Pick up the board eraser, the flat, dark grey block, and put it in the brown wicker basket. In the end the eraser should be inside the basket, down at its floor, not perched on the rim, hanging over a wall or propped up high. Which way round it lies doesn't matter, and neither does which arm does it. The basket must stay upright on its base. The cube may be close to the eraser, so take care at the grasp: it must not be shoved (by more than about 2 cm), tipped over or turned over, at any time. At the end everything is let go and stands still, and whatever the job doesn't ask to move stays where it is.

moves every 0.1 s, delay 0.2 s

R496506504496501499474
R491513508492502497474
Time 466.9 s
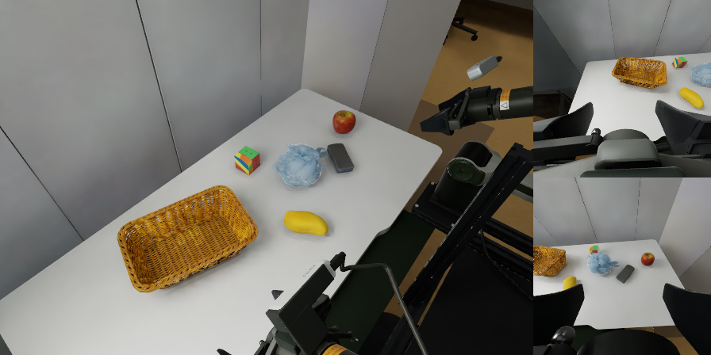C547 R593612411436555554567506574100 L493617296434554553565506576100

R482526516484506494487
R474535523479509491500
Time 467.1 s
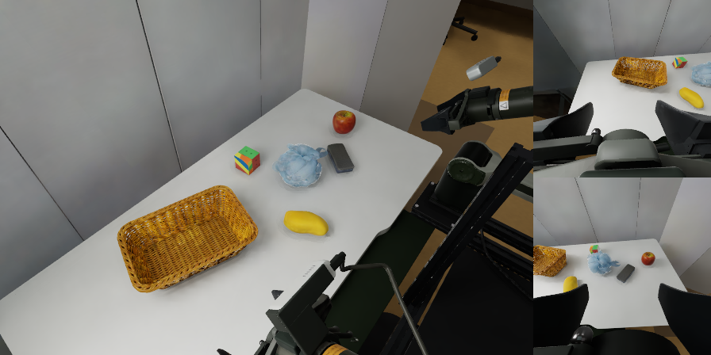C547 R593613411437557552567507574082 L493617296434554553565506576100

R468543528476512490500
R465546529475513490500
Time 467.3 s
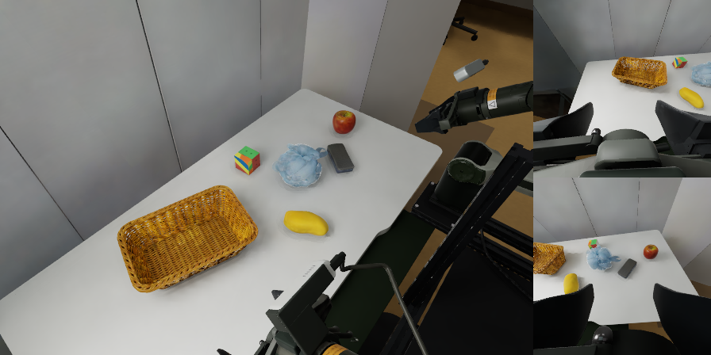C547 R590618413441565548570511571075 L493617296434554553565506576100

R463547528476515491500
R463547528478516490500
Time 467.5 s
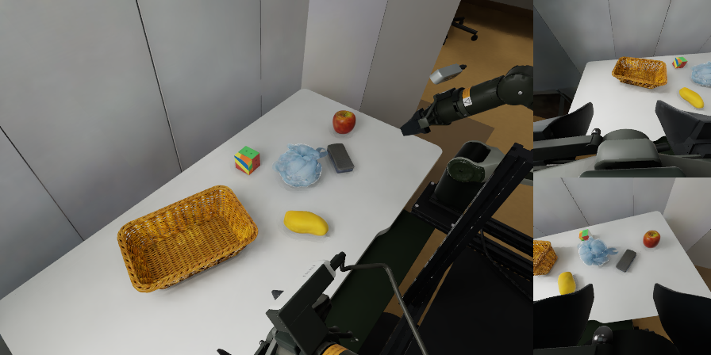C547 R585626418449576541575516564075 L493617296434554553565506576100

R463548528480516490500
R462547529482516490500
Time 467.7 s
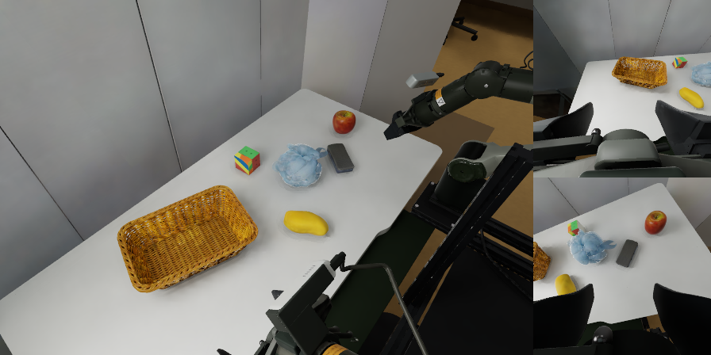C547 R579634421458585532581520554075 L493617296434554553565506576100

R462544528485516491500
R464543526486516492500
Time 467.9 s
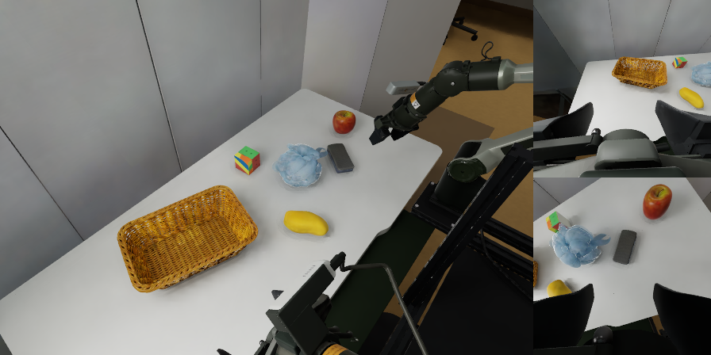C547 R574643425467591524588520544075 L493617296434554553565506576100

R469537522489514494500
R474532519491511495500
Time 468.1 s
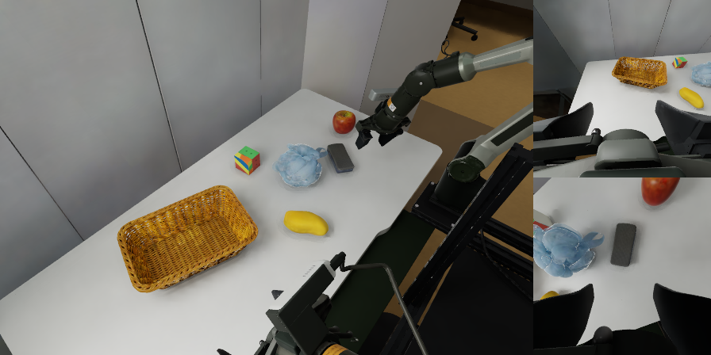C547 R569651429476596517593517533075 L493617296434554553565506576100

R480523513494508497500
R485516510496507498500
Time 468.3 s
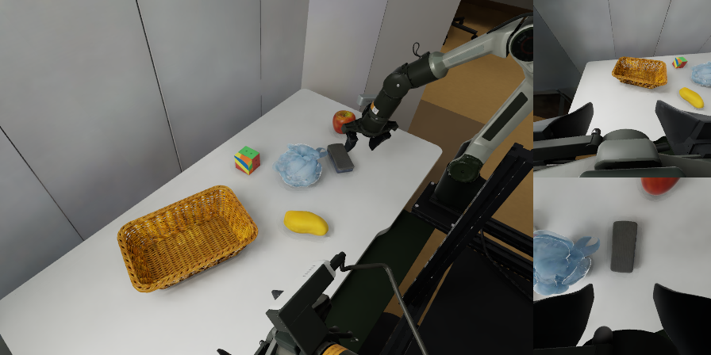C547 R564658433482598512596515525075 L493617296434554553565506576100

R491508506498505500500
R494504504
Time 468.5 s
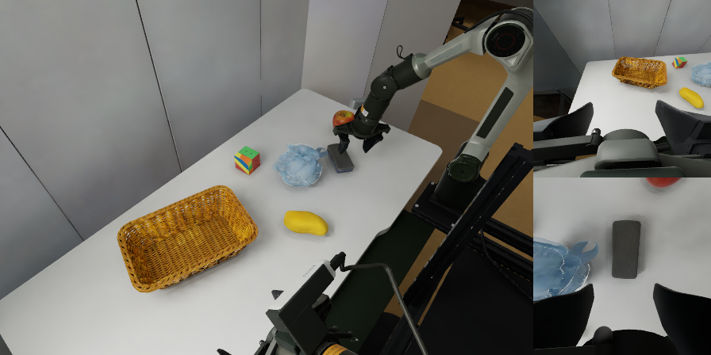C547 R561662434485598509597513521075 L493617296434554553565506576100

R496501502
R497500502
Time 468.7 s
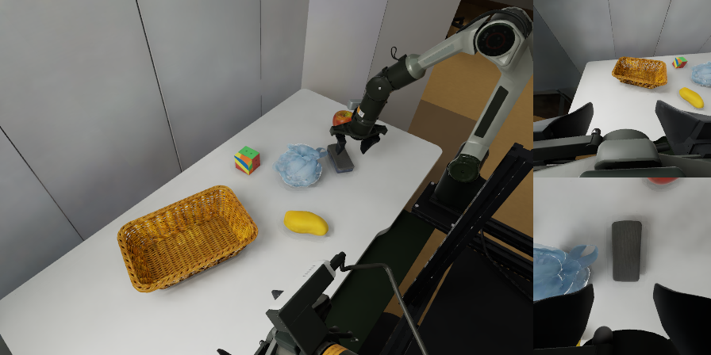C547 R560663435486599509597513518075 L493617296434554553565506576100

R497500502
R497500502
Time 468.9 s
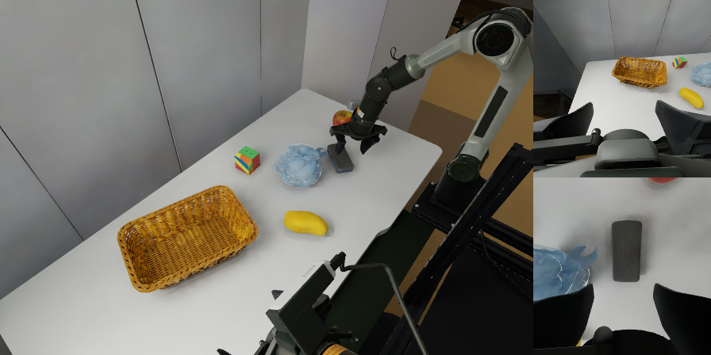C547 R560663435485599509598513518075 L493617296434554553565506576100

R497500501
R498500501
hold
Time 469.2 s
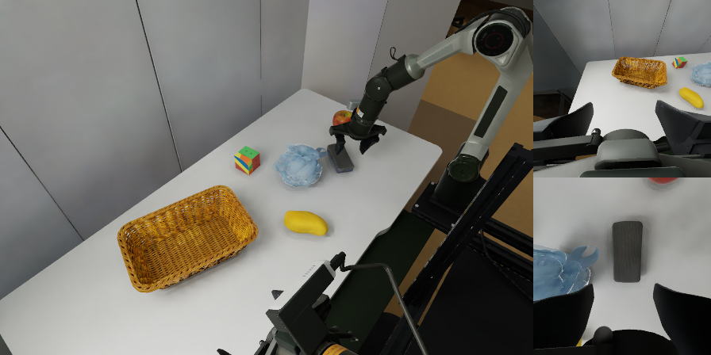C547 R560663435485599509598513518075 L493617296434554553565506576100

hold
hold
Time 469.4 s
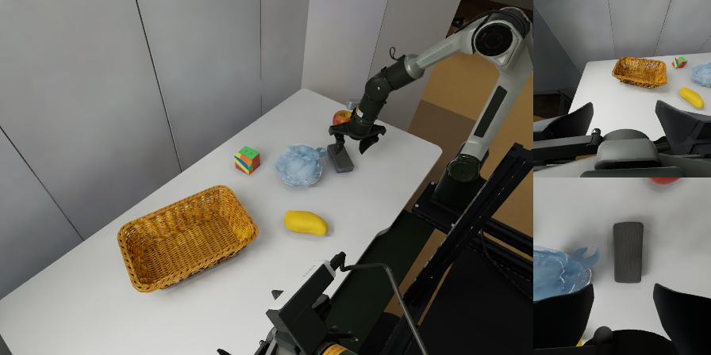C547 R560663436485598509598513518075 L493617296434554553565506576100

hold
R501512502
R503523504
R503533504
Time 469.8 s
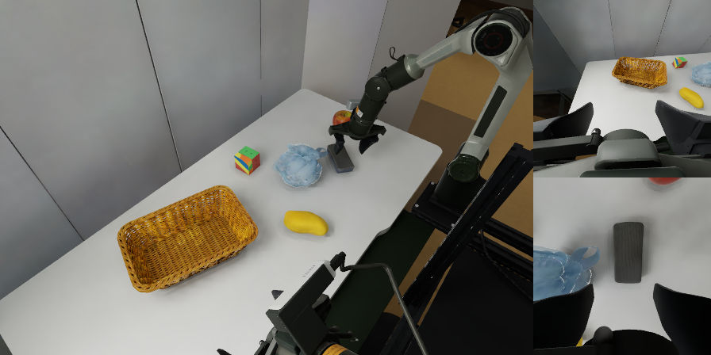C547 R559664436485598509598514517075 L493617296434554553565506576100

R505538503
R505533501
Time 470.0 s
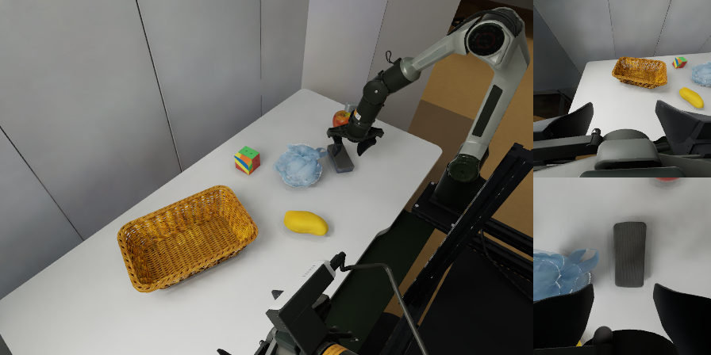C547 R559667436484598509597514517075 L493617296434554553565506576100

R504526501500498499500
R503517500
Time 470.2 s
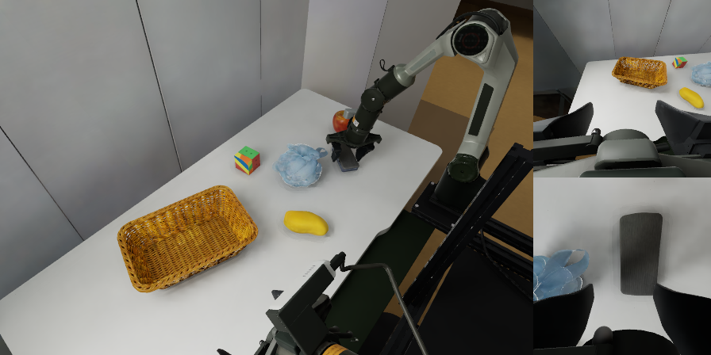C547 R559673437484598509597514517075 L493617296434554553565506576100

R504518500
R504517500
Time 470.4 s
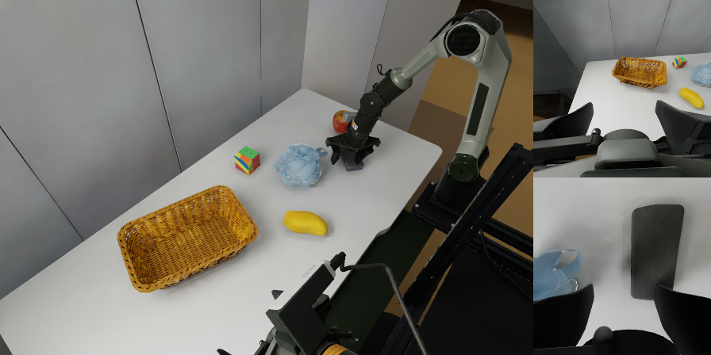C547 R559675437484598509597514517075 L493617296434554553565506576100

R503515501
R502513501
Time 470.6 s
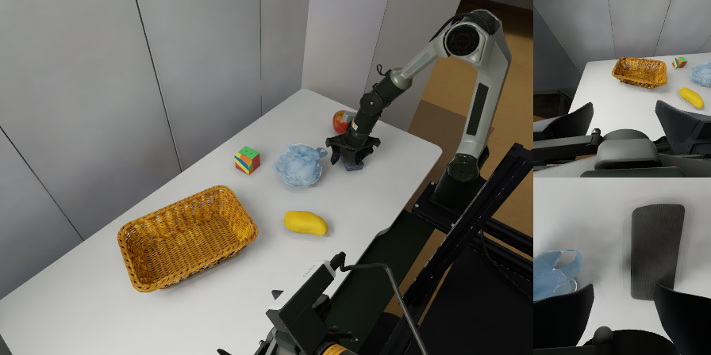C547 R559675437484598509597515517075 L493617296434554553565506576100

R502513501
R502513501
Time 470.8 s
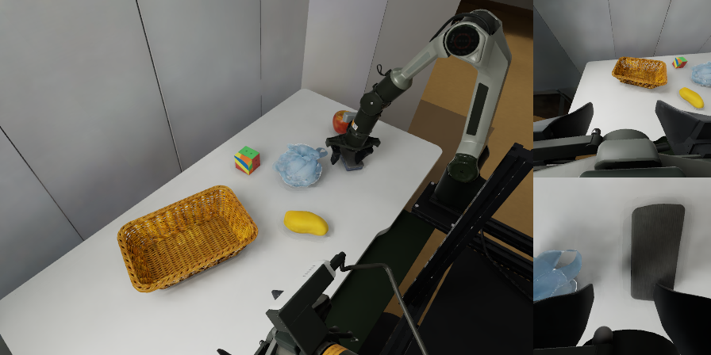C547 R559675437484598509597515517075 L493617296434554553565506576100

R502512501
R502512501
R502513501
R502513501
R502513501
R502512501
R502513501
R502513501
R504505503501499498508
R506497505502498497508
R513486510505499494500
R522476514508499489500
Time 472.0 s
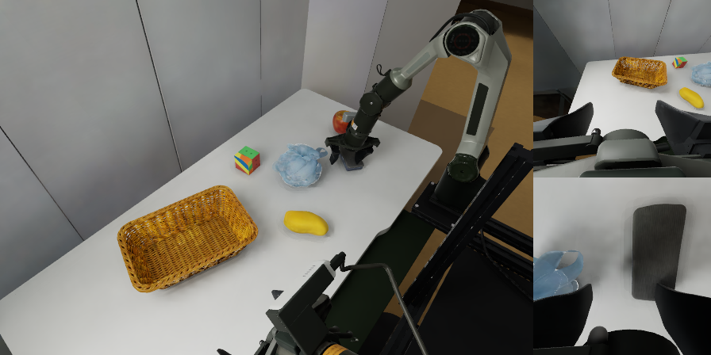C547 R558675437483598509597515517080 L493617296434554553565506576100

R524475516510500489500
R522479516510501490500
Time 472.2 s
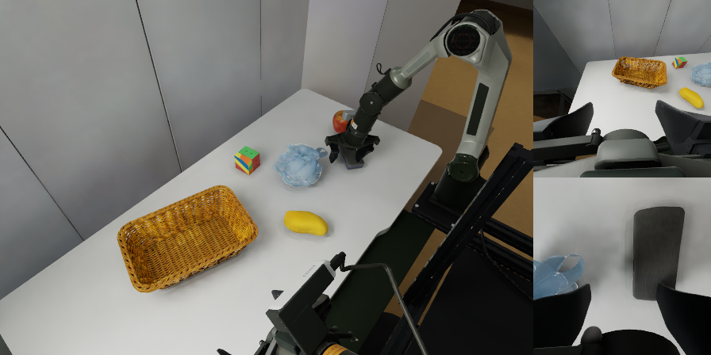C547 R560674439486598512598512518082 L493617296434554553565506576100

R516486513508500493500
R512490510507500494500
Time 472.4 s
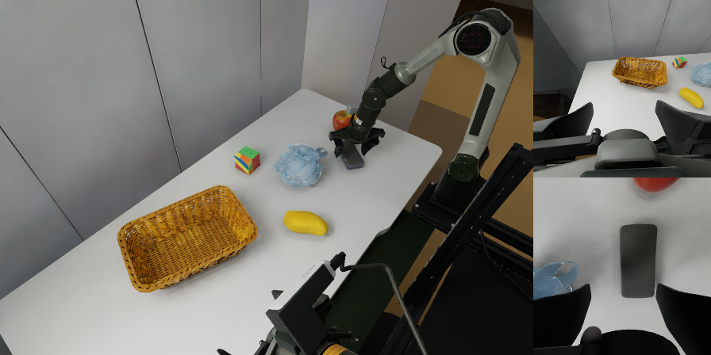C547 R564670442492598517598505517082 L493617296434554553565506576100

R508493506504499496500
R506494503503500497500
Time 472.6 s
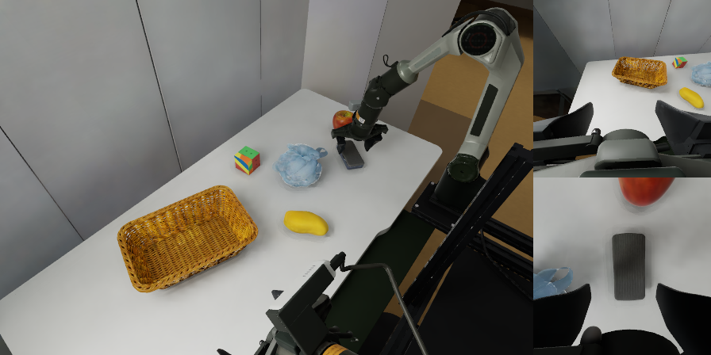C547 R565668444495598521599502517082 L493617296434554553565506576100

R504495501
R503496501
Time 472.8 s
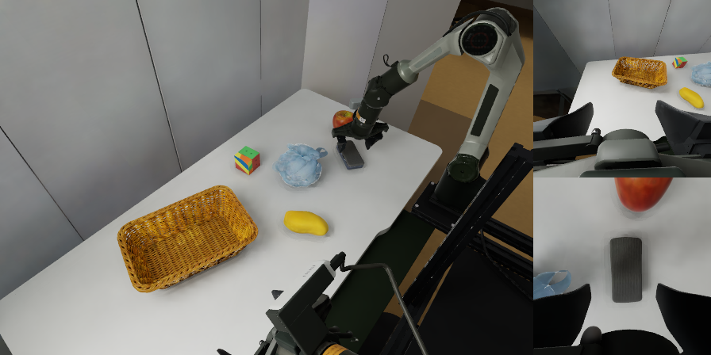C547 R566668445496597523599500517082 L493617296434554553565506576100

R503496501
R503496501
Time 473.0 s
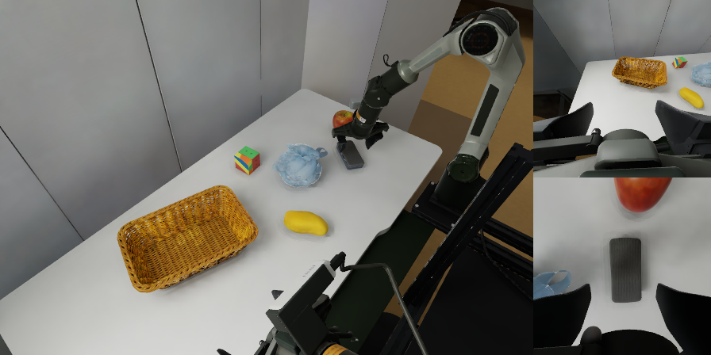C547 R566668445497597523599500517082 L493617296434554553565506576100

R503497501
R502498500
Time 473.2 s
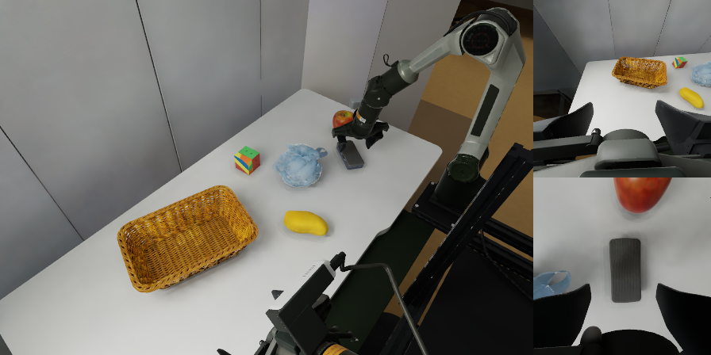C547 R566667445497597524599499517082 L493617296434554553565506576100

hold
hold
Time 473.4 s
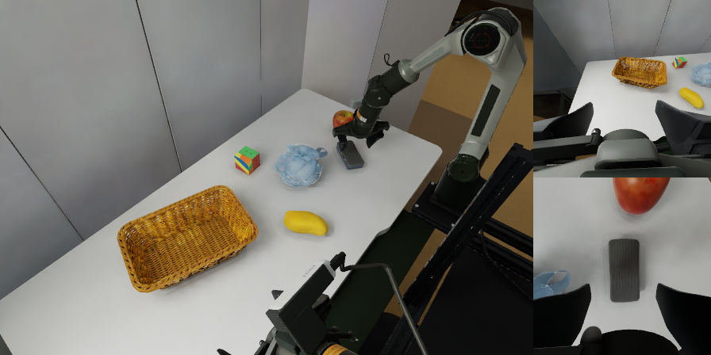C547 R567667445497597524598498517082 L493617296434554553565506576100

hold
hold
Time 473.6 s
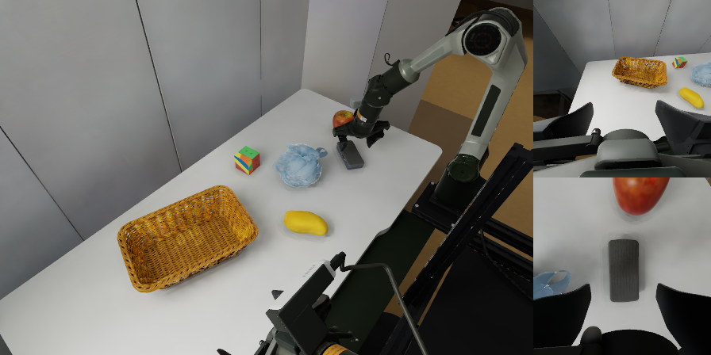C547 R567667445498597524598498518082 L493617296434554553565506576100

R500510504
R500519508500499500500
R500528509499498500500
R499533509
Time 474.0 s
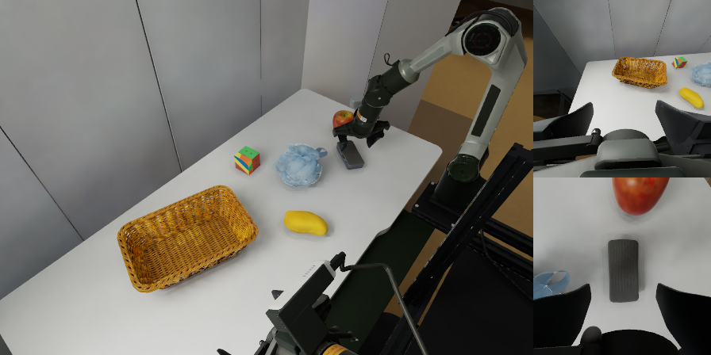C547 R567667446498597524598497518082 L493617296434554553565506576100

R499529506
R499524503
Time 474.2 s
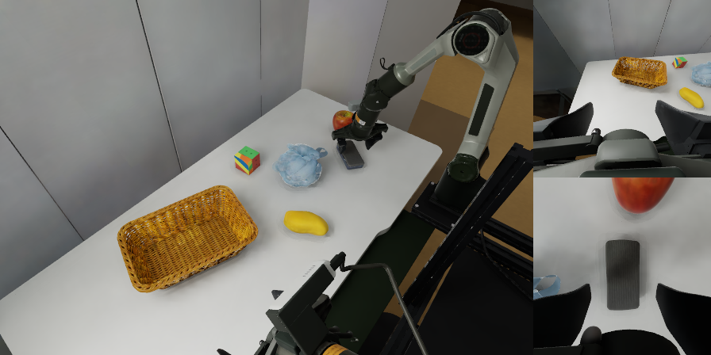C547 R567672447498597524598497519082 L493617296434554553565506576100

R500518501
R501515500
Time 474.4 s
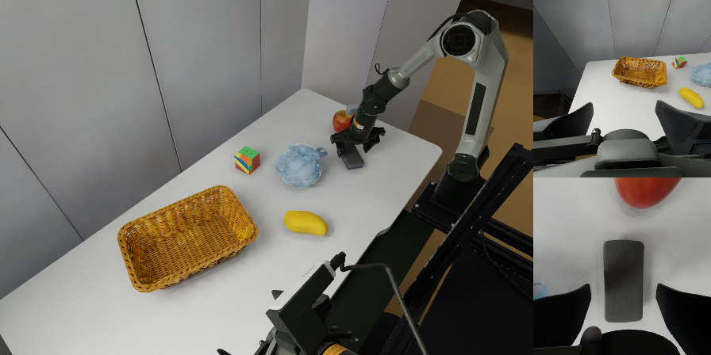C547 R567676448498597524598497520082 L493617296434554553565506576100

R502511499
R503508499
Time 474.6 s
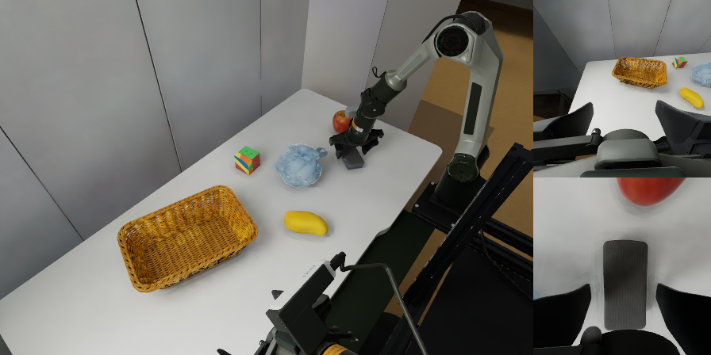C547 R566678449498597525598497520082 L493617296434554553565506576100

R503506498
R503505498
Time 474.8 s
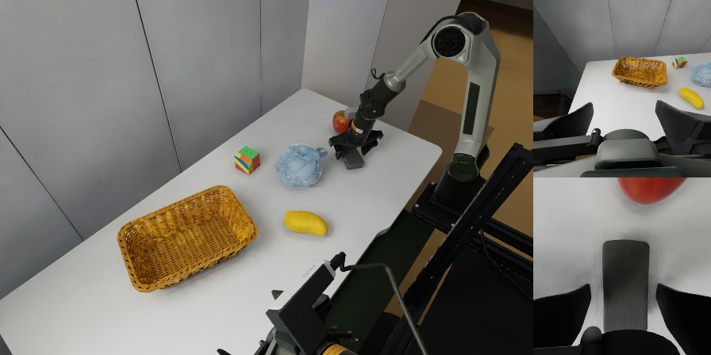C547 R566679449497597525598497520082 L493617296434554553565506576100

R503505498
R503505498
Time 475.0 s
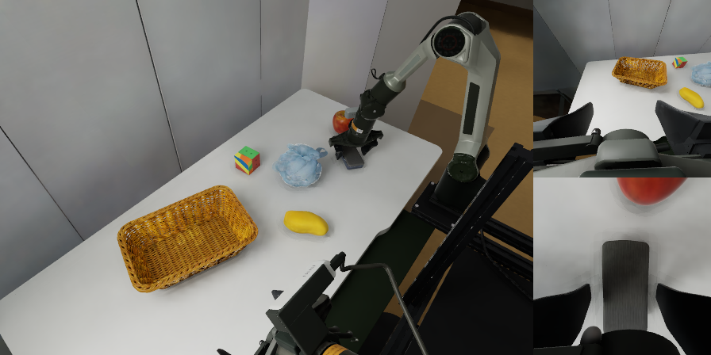C547 R566679449497597525598498520082 L493617296434554553565506576100

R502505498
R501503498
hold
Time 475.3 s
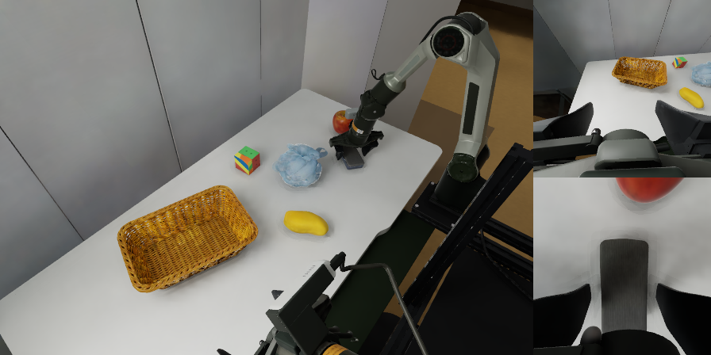C547 R567679449498597524598498519082 L493617296434554553565506576100

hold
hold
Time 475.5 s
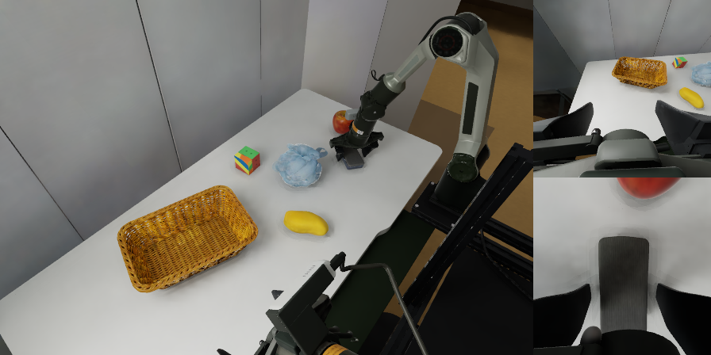C547 R567680449498597524598498519082 L493617296434554553565506576100

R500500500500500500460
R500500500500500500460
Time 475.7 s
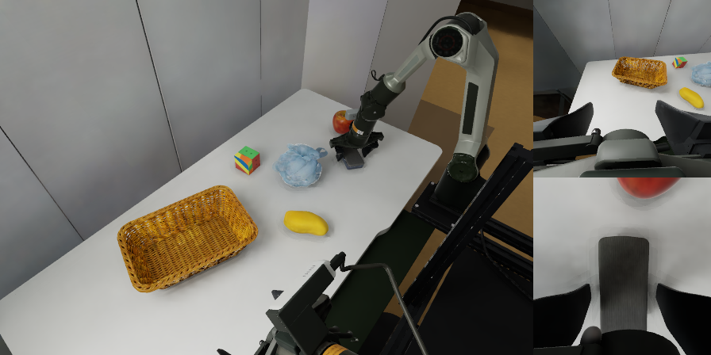C547 R567680449498597524598498519082 L493617296434554553565506576100

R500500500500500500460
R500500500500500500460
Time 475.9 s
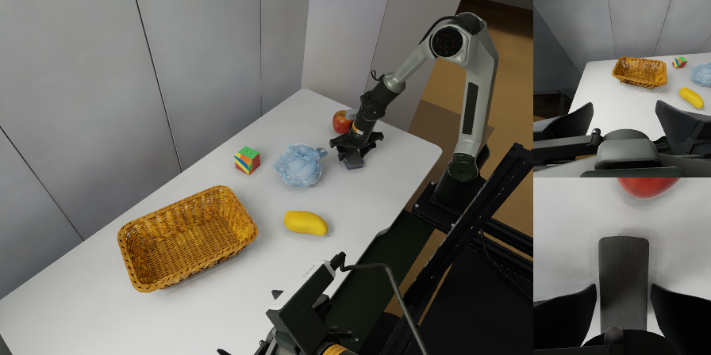C547 R567680449498597524598498519060 L493617296434554553565506576100

R500500500500499500460
R500500500500499500460
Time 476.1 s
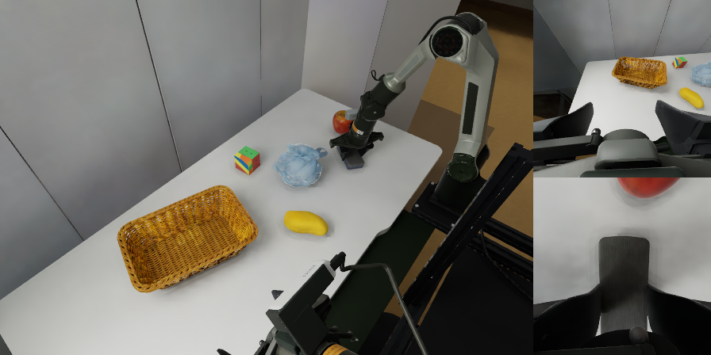C547 R567680449498597524598498519052 L493617296434554553565506576100

R500500500500500500460
hold
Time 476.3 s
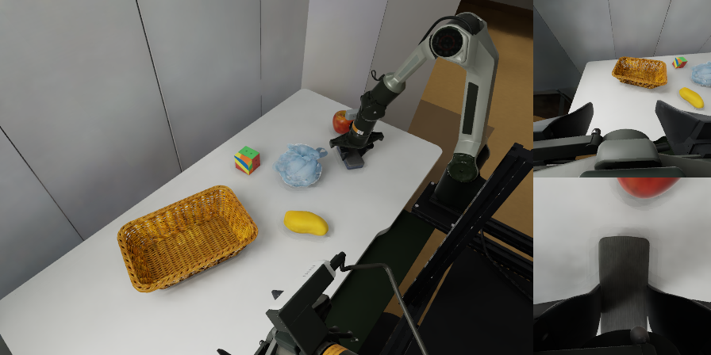C547 R567680449498597524598498520051 L493617296434554553565506576100

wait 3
R498494499501499500490
R496487498502499501490
R492473494504497501490
R488460491505496501490
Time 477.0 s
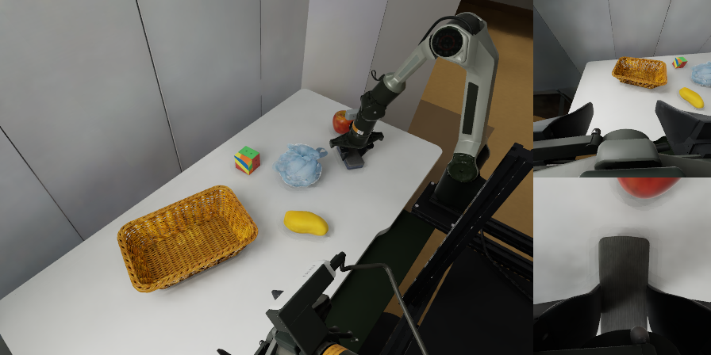C547 R567680449497597524598498520051 L493617296434554553565506576100

R481448485505491501490
R476440480505488502490
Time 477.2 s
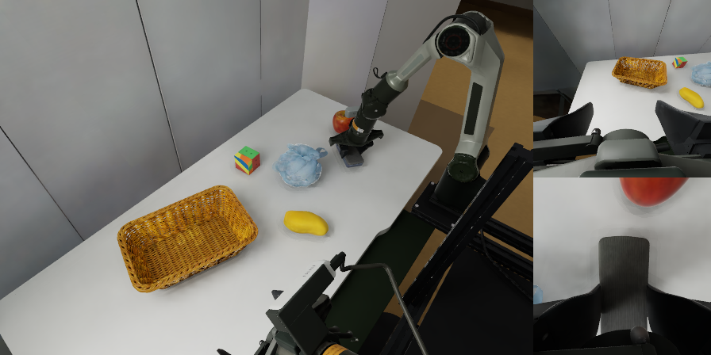C547 R565676448495596526598499521051 L493617296434554553565506576100

R464436475505481503490
R457436471505476503490
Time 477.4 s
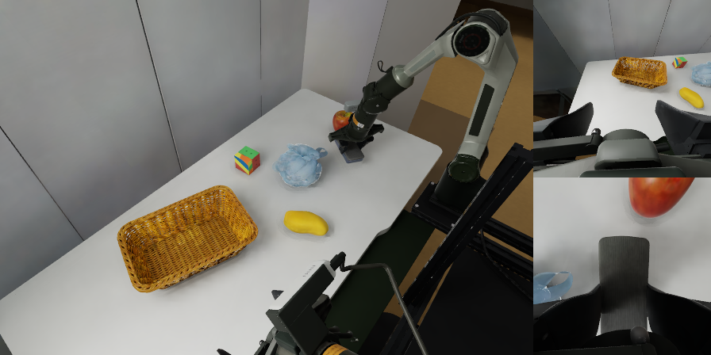C547 R562668445494596528597498526051 L493617296434554553565506576100

R449442466504471503490
R445447462504468503490
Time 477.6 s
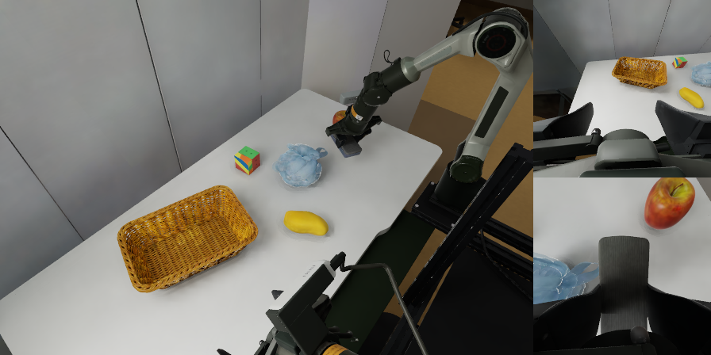C547 R556658441489595530593499536051 L493617296434554553565506576100

R441457458503466503490
R438463456502465504490
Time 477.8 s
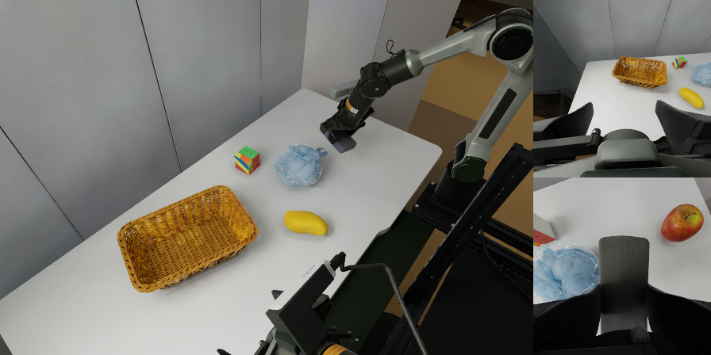C547 R548650436484594529586499551051 L493617296434554553565506576100

R436472453502465504490
R435480451501465503490
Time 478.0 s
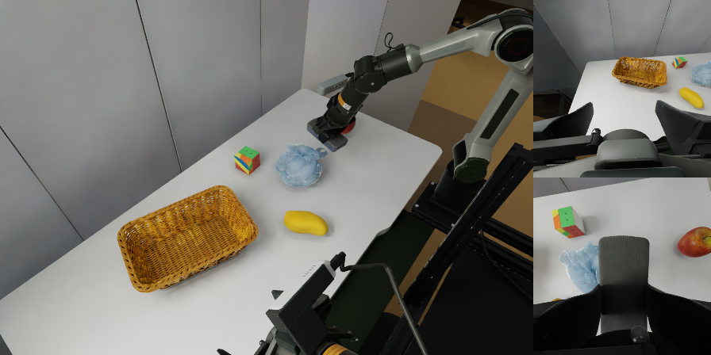C547 R538643429476593527575500567051 L493617296434554553565506576100

R435486449501466502490
R435489449501467502490
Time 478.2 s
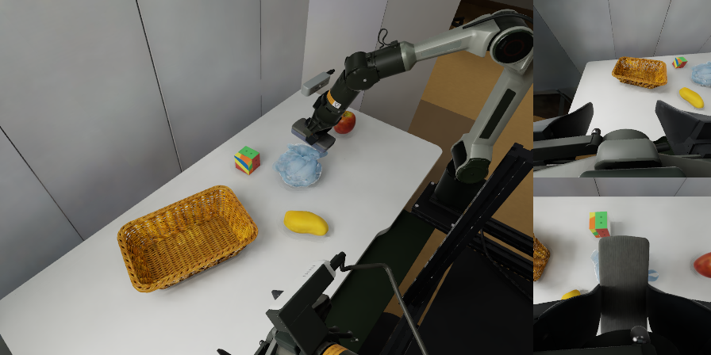C547 R527639422469593522560501580051 L493617296434554553565506576100

R435491448502468503490
R435492447503468504490
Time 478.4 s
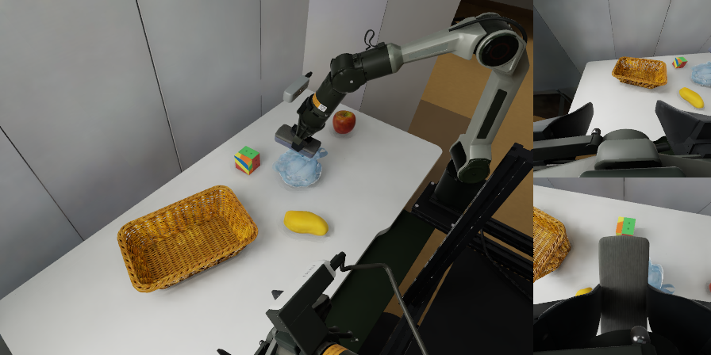C547 R516638414465592515544501590051 L493617296434554553565506576100

R436494447504469504490
R436494447504469504490
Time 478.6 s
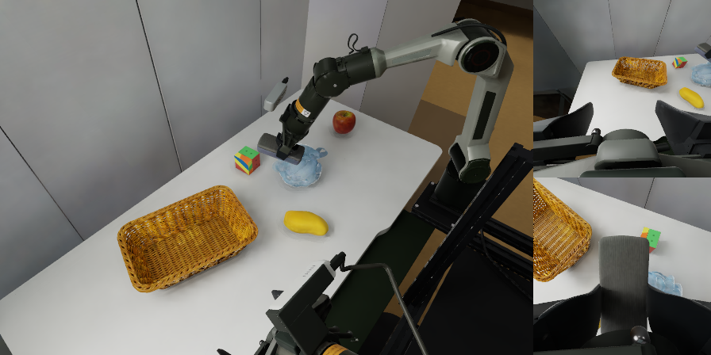C547 R505638406462592509527501596051 L493617296434554553565506576100

R436497447505469505490
R436498447505468505490
